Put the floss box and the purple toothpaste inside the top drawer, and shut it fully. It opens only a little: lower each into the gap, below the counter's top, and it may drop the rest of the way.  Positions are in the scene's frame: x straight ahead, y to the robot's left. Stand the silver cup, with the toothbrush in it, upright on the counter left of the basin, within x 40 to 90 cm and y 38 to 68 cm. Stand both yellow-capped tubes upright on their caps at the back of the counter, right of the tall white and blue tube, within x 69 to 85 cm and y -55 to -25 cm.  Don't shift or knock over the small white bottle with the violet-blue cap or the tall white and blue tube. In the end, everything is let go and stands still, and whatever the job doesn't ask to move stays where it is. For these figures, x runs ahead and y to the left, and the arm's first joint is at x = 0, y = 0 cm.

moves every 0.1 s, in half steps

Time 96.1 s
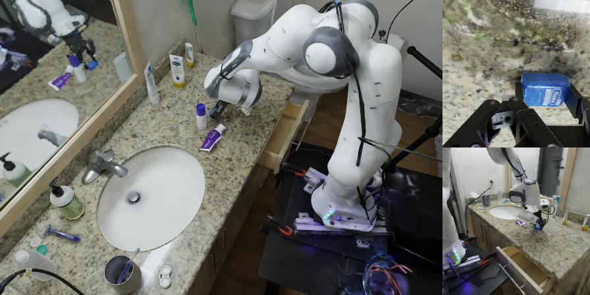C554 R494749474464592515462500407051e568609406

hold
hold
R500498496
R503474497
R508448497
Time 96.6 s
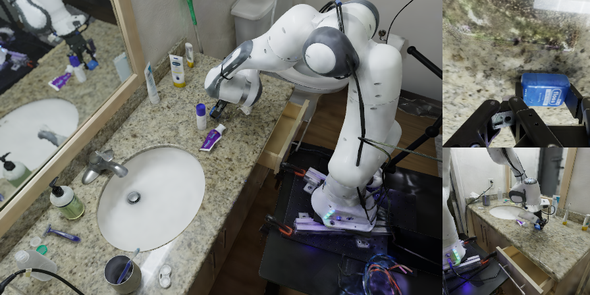C554 R494748474464592514462499408051e568609406

R516442498
R528446495
R560466494499502497490
R585482496497502492490
R575492494499502493490
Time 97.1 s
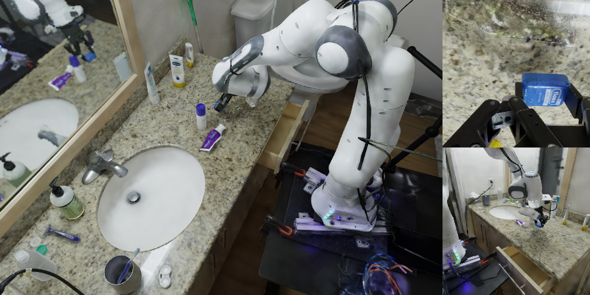C554 R501741476466593514461499408051e574605401

R580496497498502495490
R585498496498502495490
R596500501497500492490
R580498503498498495490
R582496504498498495490
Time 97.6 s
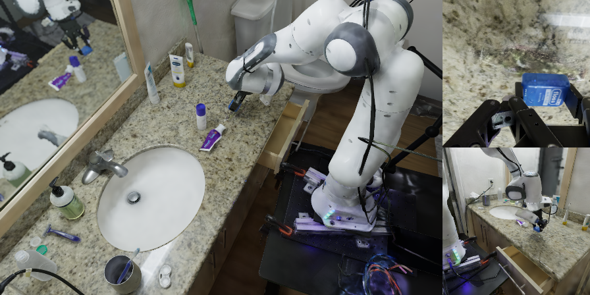C554 R515742477470595512458498409051e579603399

R586496504498498495490
R597496504499498493490
R578496502
R580494503500498496490
R584494503500496496490
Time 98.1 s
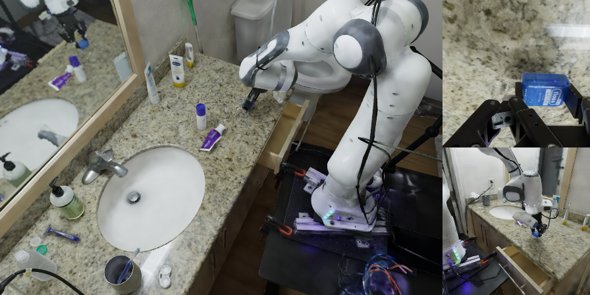C554 R529742479474596510456498410051e584602398

R596496506501496494490
R577496504500496496490
R579494505500496496490
R581494506500496496490
R593496507501496494490
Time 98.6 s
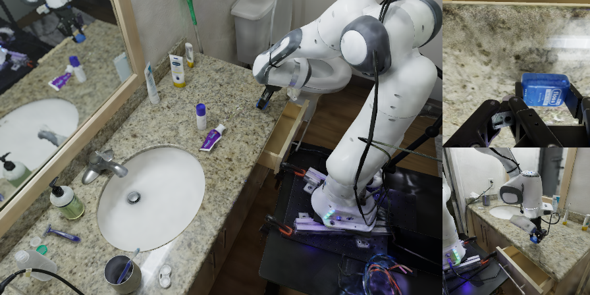C554 R544743480478597509455498411051e589601397

R575496505
R577496504500496496490
R579494505500496496490
R586496508500496496490
R574494507
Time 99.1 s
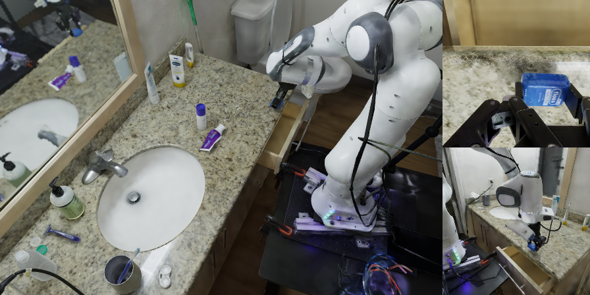C554 R559744482482598507454498411051e592600397

R566494505501496498490
R556494503502496496490
R549494504502494496490
R543494502
R536494503
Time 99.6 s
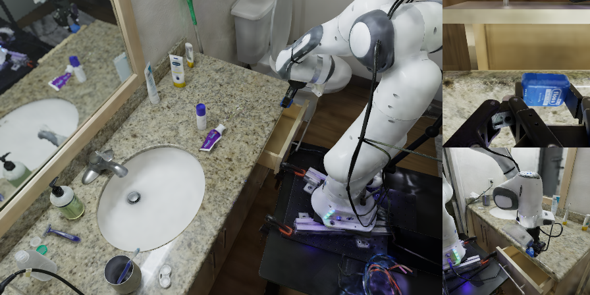C554 R568744483485599506454499411051e595600397

R532494501503496499490
R530492502
R528492502
R525492503
R525492503500494500490
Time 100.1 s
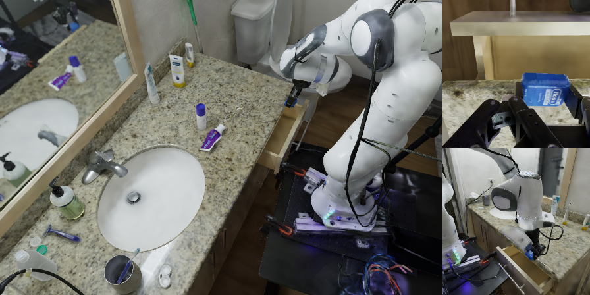C554 R573744484486599506453499412051e595600397

R520492500
R514492502
R509492504504494502490
R506492505504494502490
R506492505504494502490
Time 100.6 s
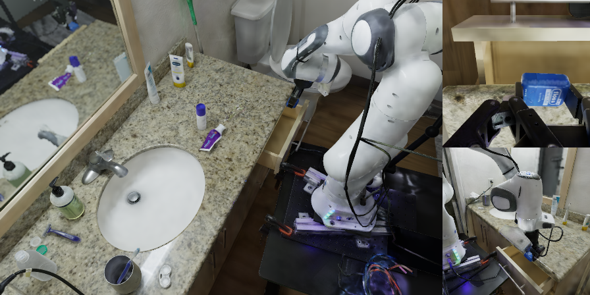C554 R574744483486599505453498411051e596600396

R506492505504496502490
R505492504
R501494503
R498496499
R495500498
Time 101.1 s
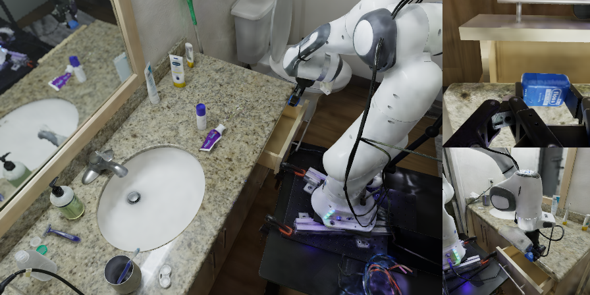C554 R575743484486599506455499411051e597600396

R495502496
R497502497
hold
hold
hold
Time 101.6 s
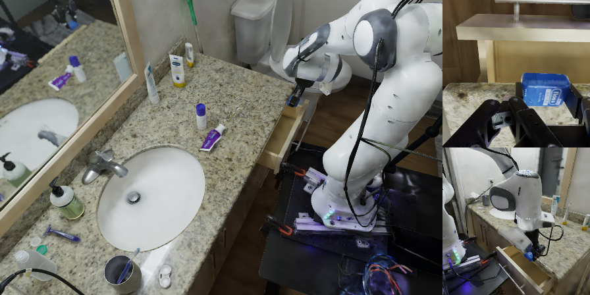C554 R575743483486599506455499411051e597600396

hold
hold
R500530500
R502560501
R503570503
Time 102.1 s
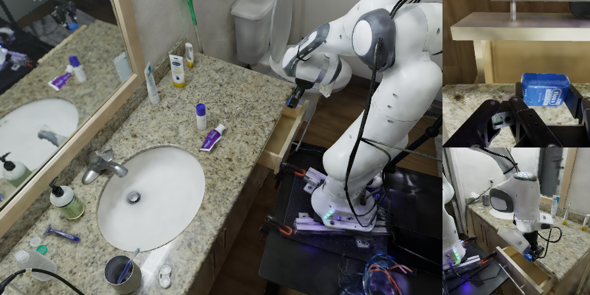C554 R574746483483598506454498411051e595600397

R506590507501498494490
R504594511501498492490
R503592512501496492490
R503570517501496494490
R505562522501498494490
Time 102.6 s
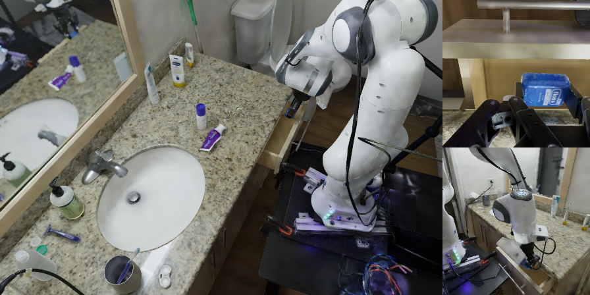C554 R574758480484599506455498411051e588604407

R506554525
R506550525
R505546522
R505542522
R504540521
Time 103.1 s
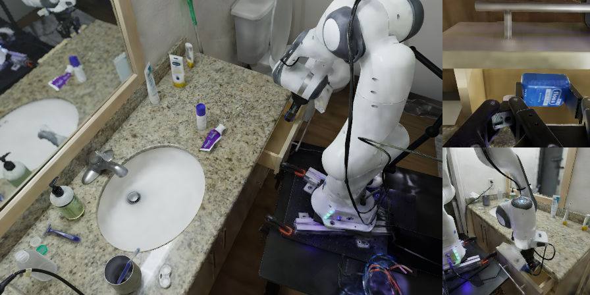C554 R574764481484599506454498411051e585607413

R504538520
R504538520
R505536518
R505530518
R505524518
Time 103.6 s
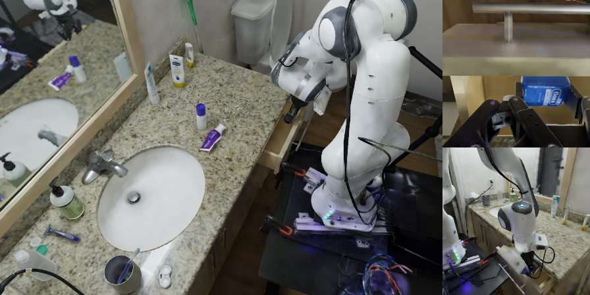C554 R574768481484599506455498411051e584609417

R505520518
R503518517
R503516517
R503516517
R502516514
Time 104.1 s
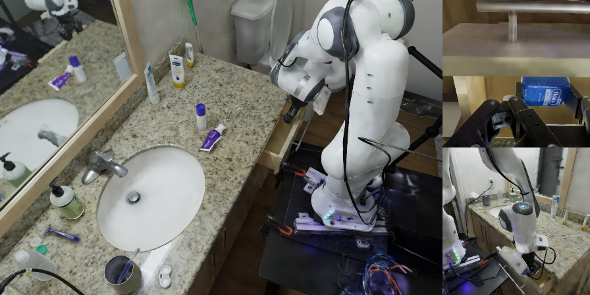C554 R575769483485599507455499411051e583610418

R502514510
R502508505
hold
hold
R498494499
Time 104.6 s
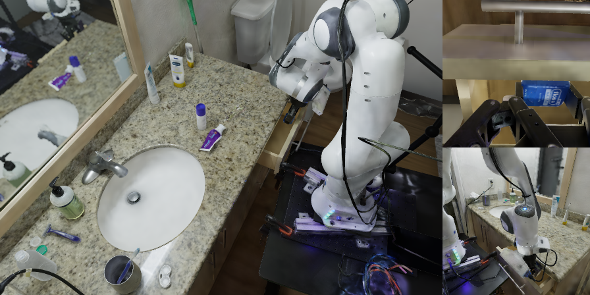C554 R575770484486599507455500411051e582611420

R499494497
R499494497
R499494497
R499494497
R499494497
R499494497
R499494497
R500496496
R500498496
R501498494
R501500494
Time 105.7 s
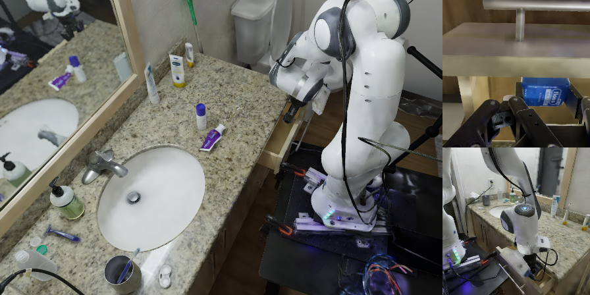C554 R575770484486599507455500411051e583611420

R501500494
hold
hold
hold
hold
hold
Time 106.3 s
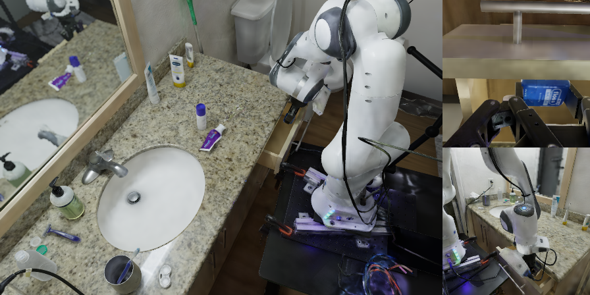C554 R575770483486599507455500411051e583611419

R499500502500500500517
R499500502500500500517
R499500502500500500517
R499500502500500500511
hold
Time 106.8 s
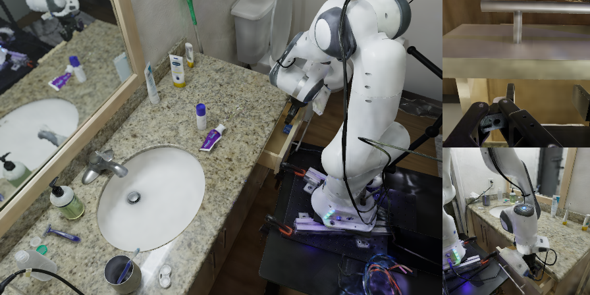C554 R575770483486599507455500411067e583611419

hold
hold
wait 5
R500456500
R499410502
R497370497
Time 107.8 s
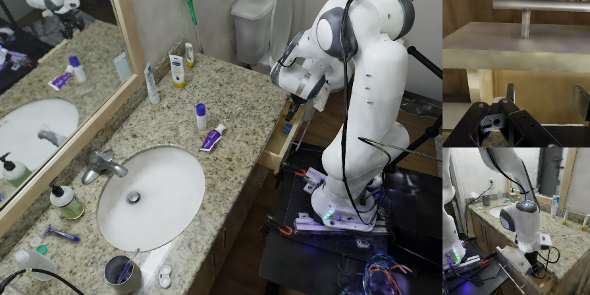C554 R576765486488599507456501410067e585608415

R495344487
R484336471498510505500
R480338462496520505500
R467358452495532502500
R455376449495542502500
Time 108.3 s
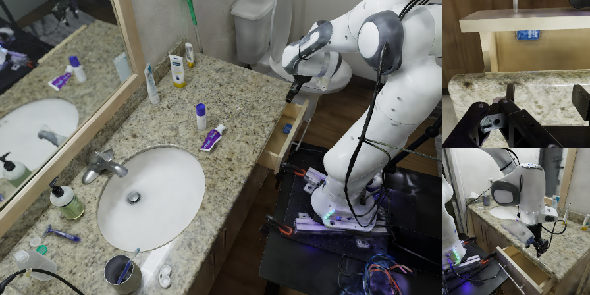C554 R571736485487599507448499415067e599599392

R446408445494548499500
R439432444495550498500
R458462457495540496500
R458482457495538496500
R453494457494540495500
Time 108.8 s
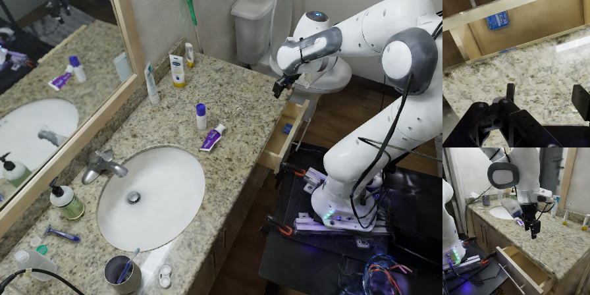C554 R558725476487599508428496431067e604598378

R460500462494536493500
R450502460494536493500
R445502458494540493500
R452502461494536493500
R446502458494538493500
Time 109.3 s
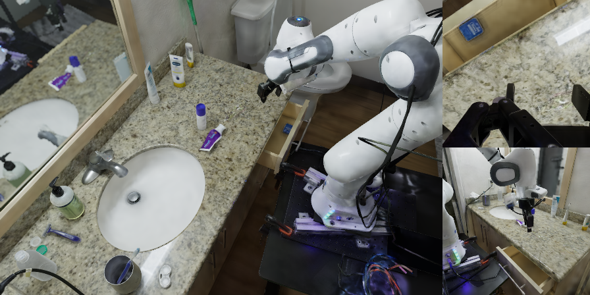C554 R546725469490599507414495449067e602598376

R440502458494540493500
R447502463496534494500
R438500461496536494500
R432500461494538495500
R439500466494536495500
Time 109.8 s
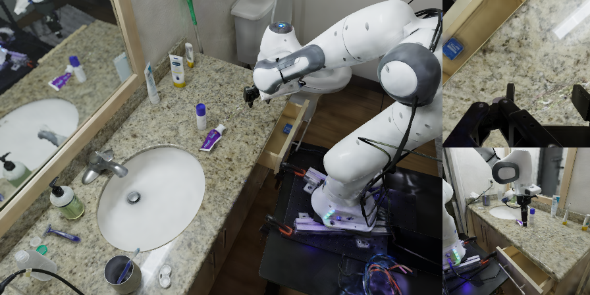C554 R534724461492599507405495470067e599598375

R432502465494536495500
R426504465494540495500
R431506469492536494500
R425508466492536494500
R422510465492540494500
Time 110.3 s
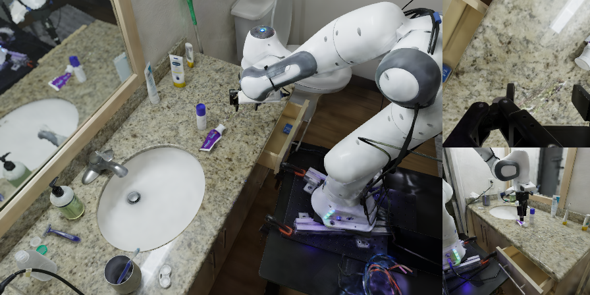C554 R522723453494600506400495492067e596598375

R428510470492536494500
R423512467492536494500
R419512466492538494500
R428514470493534492500
R426520469493536492500
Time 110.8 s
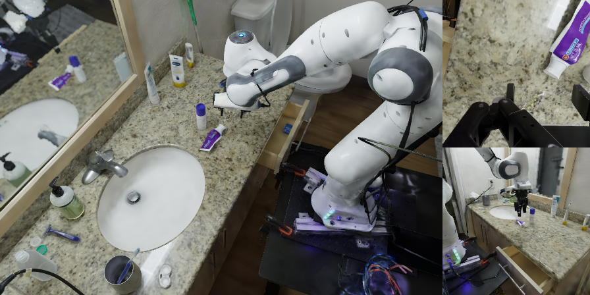C554 R509723446496600505401495514067e591598378

R430526471492536494500
R433528472492536494500
R451524482492526494500
R458526486494522493500
R463526490494520493500
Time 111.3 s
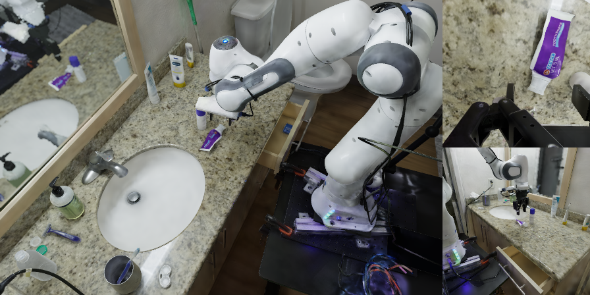C554 R500726441497600503405496531067e586599383

R466528489494518493500
R468526488494516493500
R472524490495514496500
R473522492495512496500
R475522493495512496500
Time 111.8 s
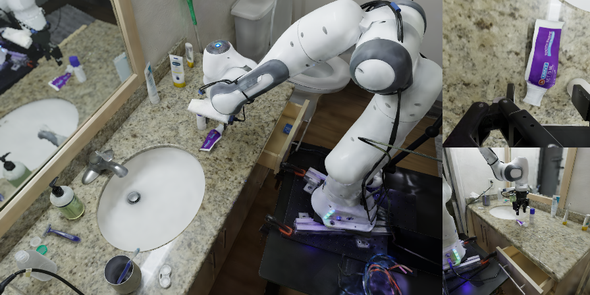C554 R496729439498600501408497539067e583600386

R475522493498512495500
R475522493498510495500
R478518495497508497500
R484516497497506497500
R487512501
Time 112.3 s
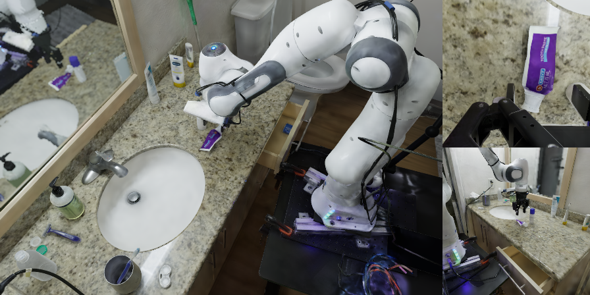C554 R494730438498600500410498543067e582600388

R488512501
R488512501
R491512500
R491510500
R494508499
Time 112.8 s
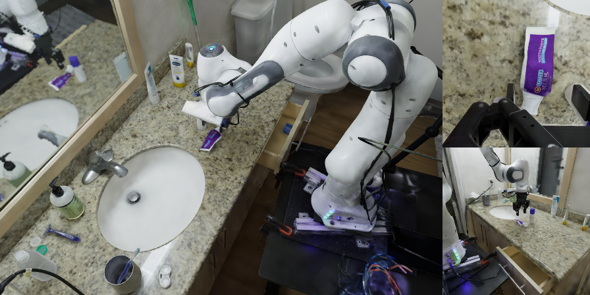C554 R493731438499600500410499544067e580601389

R496504498
hold
hold
R503496499
R504496500
